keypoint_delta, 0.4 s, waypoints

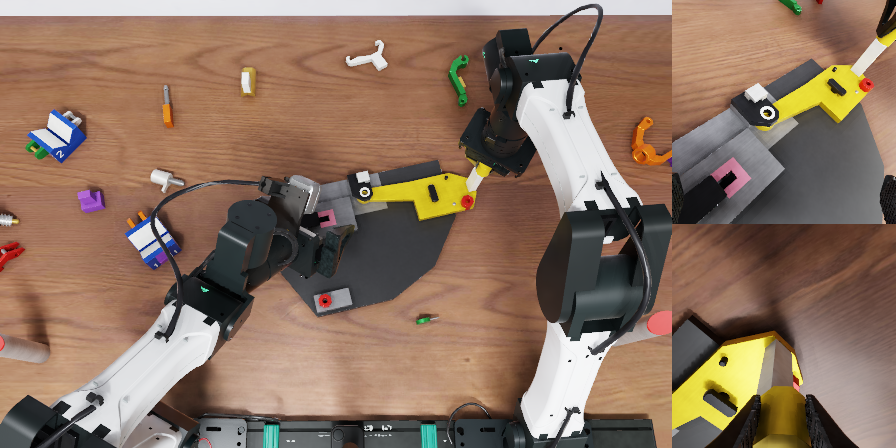R 240 809 375, 2 100 2, 85 -1 -52, 22. L -19 773 272, 59 52 61, 80 -29 -52, 95. Camera 908, 0 95 32, 100 0 0

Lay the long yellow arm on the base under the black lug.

R496495499474500519528500485 L500500500500500500500500500
